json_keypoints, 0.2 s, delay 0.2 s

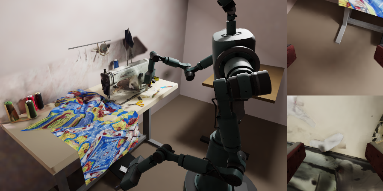R 630 -353 43, 14 -2 -99, 5 100 -2, 64. L 553 418 -120, 66 1 -75, 0 -100 -2, 86. Base. Camera 254 1011 690, 26 -85 -45, -96 -29 0
{"right": {"points": [613.5, -350.3, 162.2, 627.6, -394.9, 44.1, 632.1, -311.4, 42.7]}, "left": {"points": [473.6, 416.5, -30.7, 553.4, 364.9, -121.1, 553.3, 470.9, -119.5]}, "base": [0.0, 0.0, 0.000]}

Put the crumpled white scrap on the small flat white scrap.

{"right": {"points": [619.1, -364.5, 155.2, 621.0, -407.5, 35.6, 630.8, -324.1, 35.3]}, "left": {"points": [473.6, 416.6, -30.7, 553.4, 364.9, -121.0, 553.3, 470.9, -119.6]}}
